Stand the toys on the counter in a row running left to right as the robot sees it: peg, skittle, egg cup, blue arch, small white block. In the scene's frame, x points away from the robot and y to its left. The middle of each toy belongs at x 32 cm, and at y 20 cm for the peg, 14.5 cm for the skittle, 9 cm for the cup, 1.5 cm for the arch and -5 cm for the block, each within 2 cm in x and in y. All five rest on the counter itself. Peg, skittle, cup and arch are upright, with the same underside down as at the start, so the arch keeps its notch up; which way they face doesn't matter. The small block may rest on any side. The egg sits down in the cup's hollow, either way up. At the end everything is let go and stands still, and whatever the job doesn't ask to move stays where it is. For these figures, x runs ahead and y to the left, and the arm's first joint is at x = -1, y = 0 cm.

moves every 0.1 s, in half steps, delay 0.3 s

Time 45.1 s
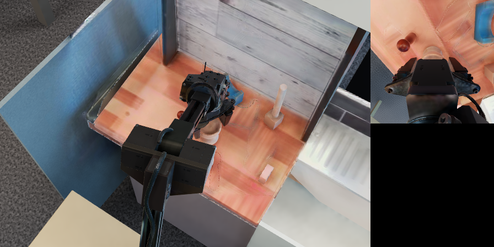C565 R512717350500600505410502457052

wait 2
R500480502
R500458506502500500500
R506454494502508500500
R507458480500516500500
R508472465502536500500
R507484452502554500500
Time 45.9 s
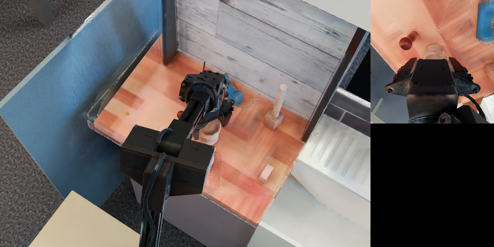C565 R512715349500600504409502458052

R501500452502556502500
R498508460504556504500
R488516471502538504500
R483514483502518502500
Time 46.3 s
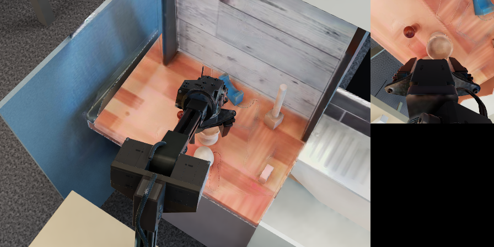C565 R512711342501600503401502484052

R488506495502508502500
R494498498
R500496502
R498496502
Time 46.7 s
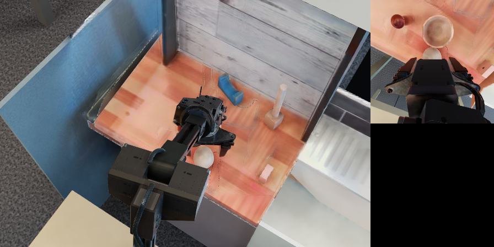C565 R511715336502600503400502506052

R498496502
R500494502
hold
hold
hold
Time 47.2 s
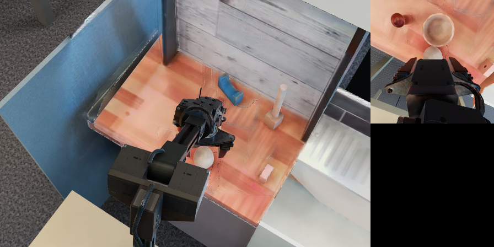C565 R511715336502600503400502507052

hold
R500520500500502500500
R502538498
R500542496
R498546494
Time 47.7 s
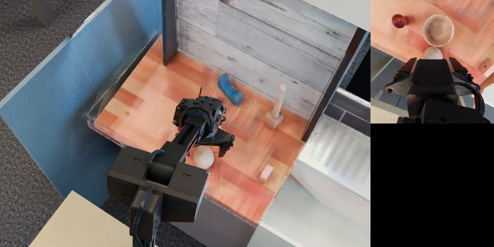C565 R511714337502600505400502508052

R498536496
R500526496
R500516496496500500460
R498506498496500500460
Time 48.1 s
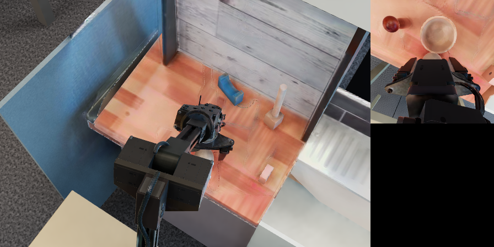C565 R511721337503600506400502508052

R498504498498500500461
R500504498498500500464
R500504500498500500464
R498504498498500500464
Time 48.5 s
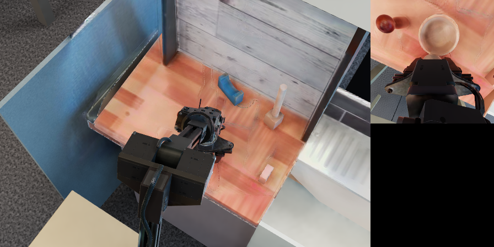C565 R511723337502600505400502509037

R498492496
R500480498
R500460502
R500446506502500500490
R501460510
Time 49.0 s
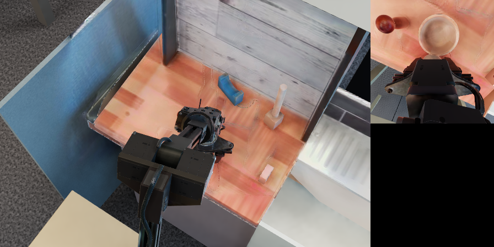C565 R511723336502600504400502509037

R502480508
R500492504
R500494502
R500494502
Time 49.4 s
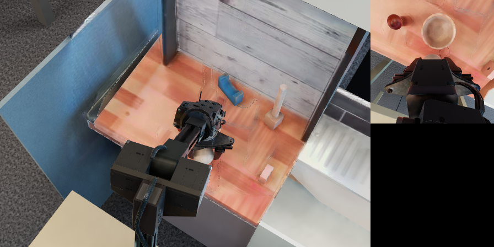C565 R511717336502600504400501509037

R500492504
R500496502
hold
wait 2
R504480500500514500490
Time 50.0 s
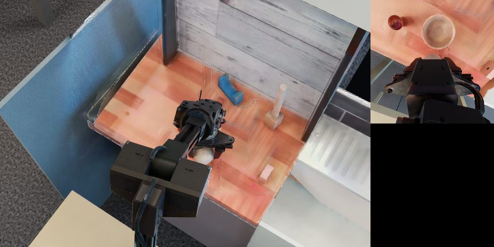C565 R511717336502600504400501509037

R510464497500528500490
R516452507502546500490
R523448511502562502490
R514466529500570502490
R506484542498578502490
R499496548498572500490
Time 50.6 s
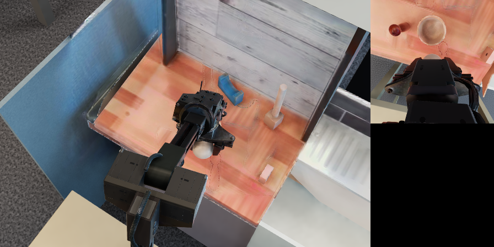C565 R511710337502600503406501534037

R499504548496566498490
R506512536498548498490
R515520523502532498490
R514518507500516500490
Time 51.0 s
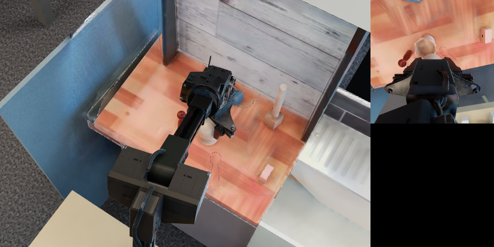C565 R514704344503600502440500580037

R510510501
R506504502
R504504502
R504504502
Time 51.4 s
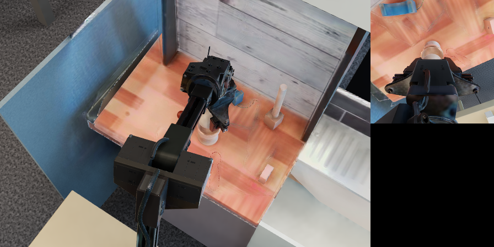C565 R514706347503600500457501590037

R504504502
R504504502
hold
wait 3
R496516500
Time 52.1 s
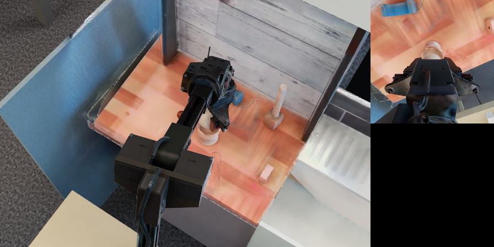C565 R514707347503600500457501590037

R492530498498500498490
R492532496
R494528494
R496520492
R496514494
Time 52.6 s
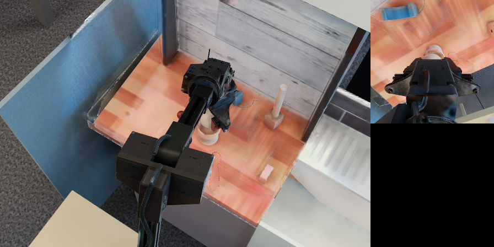C565 R515709348504600501457501590037

R498508496500500500517
R496506494498500502517
R498504494498500502514
R496504494
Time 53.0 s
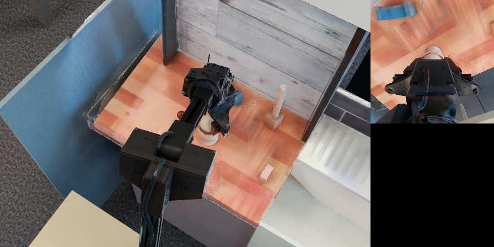C565 R515712348505600501457501591038

R496502494
R496504494
R496502496
hold
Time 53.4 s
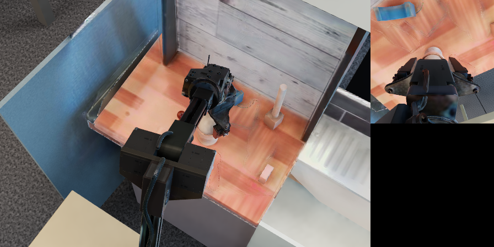C565 R515713348505600501457501591052

hold
hold
hold
R500480502
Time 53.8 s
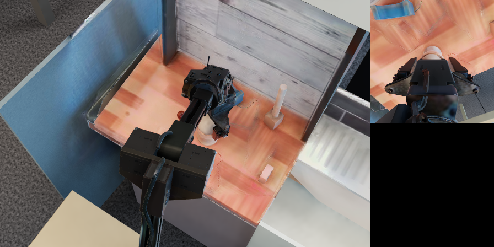C565 R514713347504600500458501591052

R502458504502500500500
R519462509502498498472
R537466522504498496472
R551486547507492488483
R562500569515486479500
R550524573513482479500
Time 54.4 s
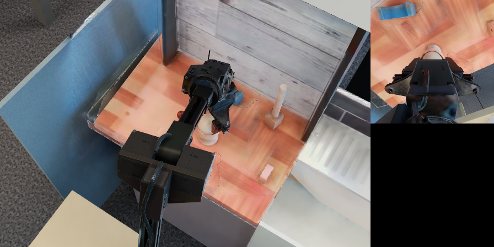C565 R515709348504600501457501590034

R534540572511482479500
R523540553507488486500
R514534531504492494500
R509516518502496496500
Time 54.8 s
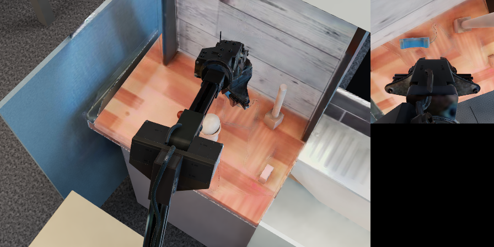C565 R525709361516598509449500586025

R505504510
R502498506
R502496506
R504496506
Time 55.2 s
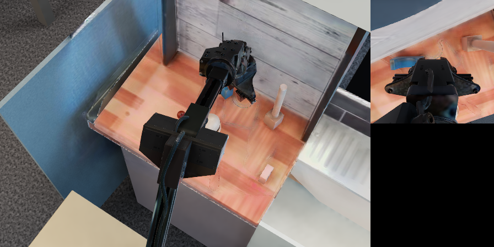C565 R529715366520597511447501584025

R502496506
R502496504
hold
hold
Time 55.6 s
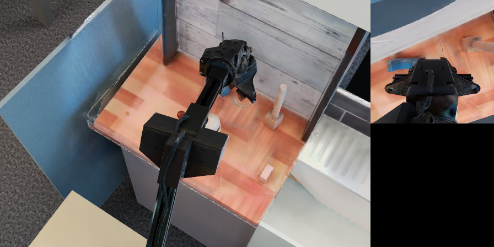C565 R529714366521597512446501584025

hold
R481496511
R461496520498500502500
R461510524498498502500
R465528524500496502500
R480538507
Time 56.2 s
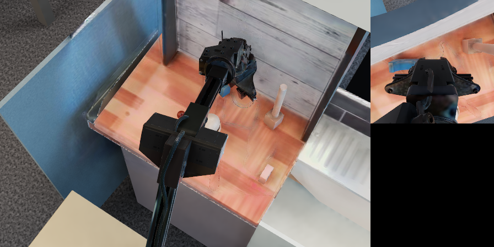C565 R528714368522597513445501584025

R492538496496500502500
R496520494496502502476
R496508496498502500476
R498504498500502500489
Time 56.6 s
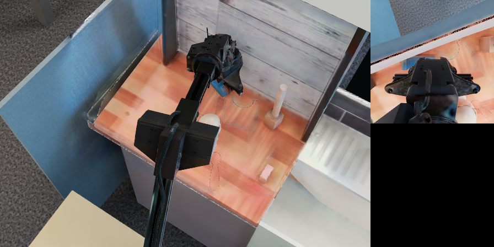C565 R523718372521597514443501582025

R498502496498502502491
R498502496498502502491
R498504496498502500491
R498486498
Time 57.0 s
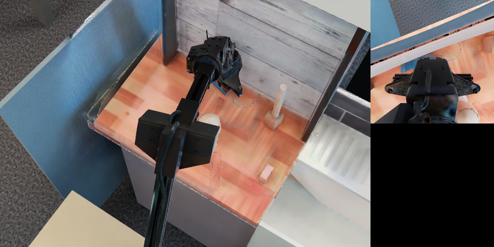C565 R523719372521597514443501582010

R500472500500502500491
R496456502
R494448500500498502491
R496458502
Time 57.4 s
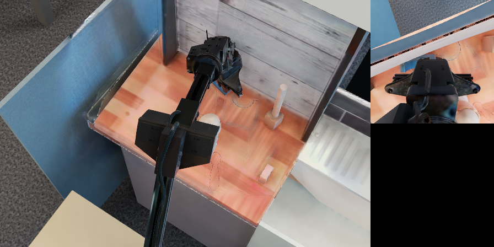C565 R523719372521597513444501583010

R498476506
R498490502
R498492500
R496492502
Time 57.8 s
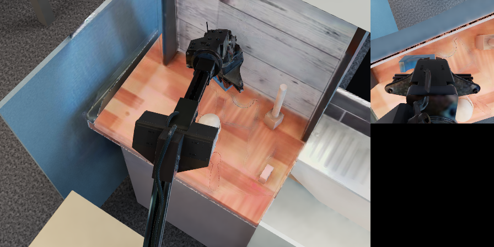C565 R523714371521597513444501583010

R496492502
R498494500
R498494502
hold
hold
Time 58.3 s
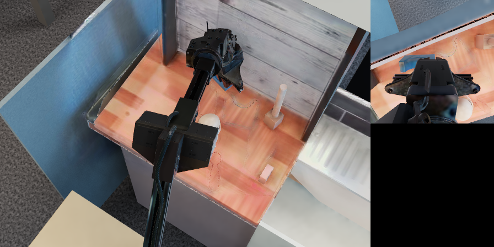C565 R523713371521597512444501583010

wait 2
R517496481
R534494460502504500491
R548496429502502500491
R559500411
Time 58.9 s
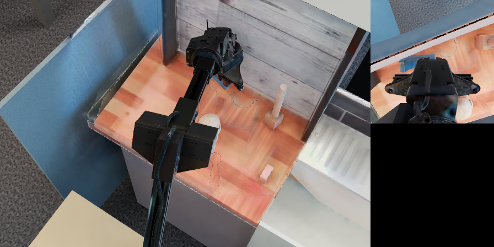C565 R523712371521597513443501582010

R558504393500500498491
R552508387500498498491
R530512386500496500491
R518514387502496500491
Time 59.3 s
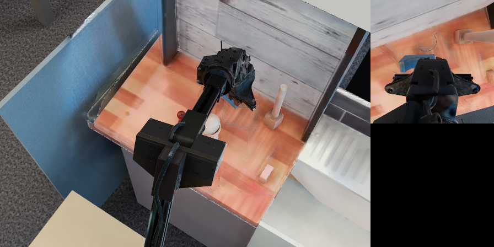C565 R529712358520597513440501580010

R499520412
R488524437
R490530463500500500491
R495534478498500500491
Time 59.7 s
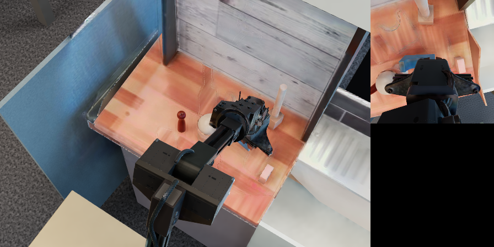C565 R533714338519597514436501577010

R503524490
R504520492
R504516492498502500515
R504510494498502500515
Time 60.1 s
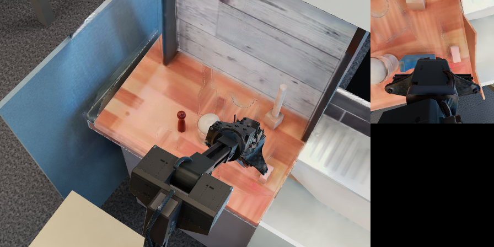C565 R531717332519597516436500577010

R504508494500502500511
R504508494
R504508494
R504508494
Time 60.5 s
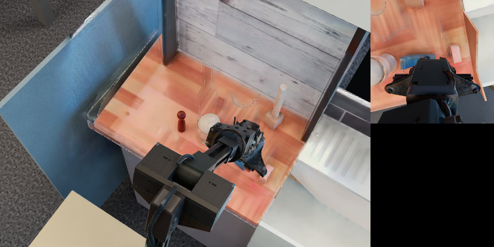C565 R531719332519597516436500577023

R502506494
R500504496
hold
hold
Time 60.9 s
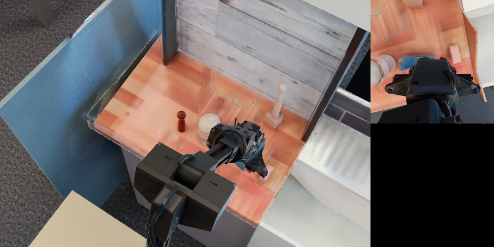C565 R531719332519597516436500577023

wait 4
R502472506
R505444512502498500500
R514418529502492500513
R529394554506486498513
R540394572504480500507
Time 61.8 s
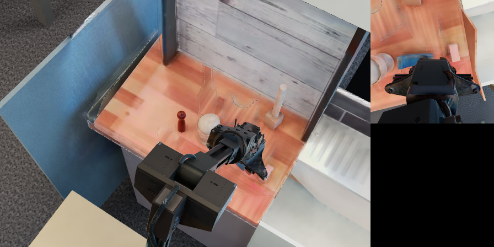C565 R531718331519597514436501577023

R542404578500476502500
R545420582502476500500
R545436580502478500500
R536464562500486502500
